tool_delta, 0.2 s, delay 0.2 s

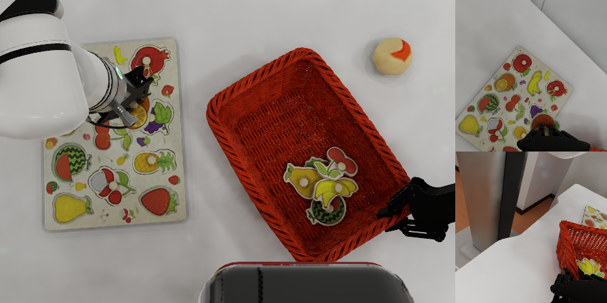R 214 771 34, -72 67 -19, -50 -31 81, 14. L -143 717 190, 4 99 12, 77 -11 63, 12. Camera 851, -2 99 17, 100 2 0

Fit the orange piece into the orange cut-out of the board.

R500500500500500500496 L528474518499504517489
